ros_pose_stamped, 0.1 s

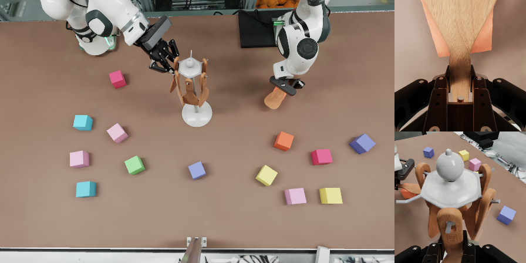R 370 -49 336, 40 60 -69, 85 -52 4, 27. L 279 448 56, -16 14 -98, -65 -76 0, 27. Camera 849 48 1079, -31 -3 -95, 0 100 -3
right_pose: {position: {x: 0.3699, y: -0.0489, z: 0.3362}, orientation: {x: -0.798, y: -0.458, z: -0.349, w: 0.177}}
right_gripper: {position: 0.0268}
left_pose: {position: {x: 0.2788, y: 0.4484, z: 0.0562}, orientation: {x: -0.932, y: 0.345, z: 0.101, w: 0.038}}
left_gripper: {position: 0.0265}

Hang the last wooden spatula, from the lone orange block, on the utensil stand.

right_pose: {position: {x: 0.3679, y: -0.0502, z: 0.3349}, orientation: {x: -0.798, y: -0.460, z: -0.348, w: 0.176}}
right_gripper: {position: 0.0001}
left_pose: {position: {x: 0.2787, y: 0.4485, z: 0.0562}, orientation: {x: -0.932, y: 0.345, z: 0.101, w: 0.038}}
left_gripper: {position: 0.0002}
